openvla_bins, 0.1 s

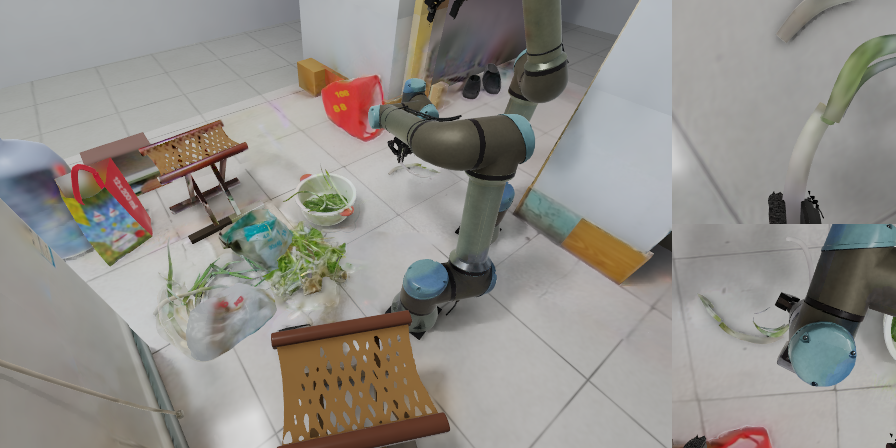R 315 -617 977, -10 52 85, -87 38 -33, 87. L 270 -270 1355, -1 66 75, 100 -4 4, 9. Camera 1014, 0 -67 -74

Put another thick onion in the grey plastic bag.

128 128 128 128 128 128 254 111 132 113 128 120 120 25
